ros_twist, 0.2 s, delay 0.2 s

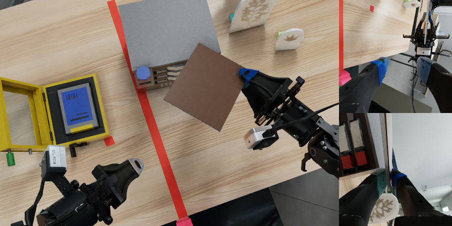R 293 -198 184, 88 48 0, 14 -25 96, 4. L 194 38 231, 31 -79 -54, 14 -52 84, 38. Camera 137 -2 817, 21 -8 -98, -35 -94 0

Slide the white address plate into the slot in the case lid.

right_twist: {linear: {x: -0.041, y: 0.013, z: -0.002}, angular: {x: 0.16, y: 0.02, z: 0.44}}
right_gripper: {position: 0.000}
left_twist: {linear: {x: -0.022, y: -0.080, z: 0.038}, angular: {x: -0.40, y: 0.19, z: -0.03}}
left_gripper: {position: 0.038}
